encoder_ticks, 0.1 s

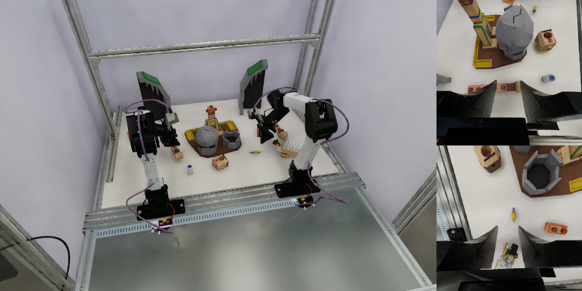R joints 8 82 61 -60 -37 -70, 243 -196 118, 3 62 -78, 99 -13 -6, 46. L joints 5 91 60 -47 61 81, 314 205 118, 19 -86 -48, -98 -17 -8, 54. Camera -687 178 999, 72 -13 -69, -18 -98 0
2137,2981,2737,1367,1624,1249,46,2107,3082,2733,1517,2747,2974,54

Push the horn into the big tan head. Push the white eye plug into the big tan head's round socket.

2154,2996,2718,1408,1679,1237,47,2125,3040,2697,1359,2732,3112,55
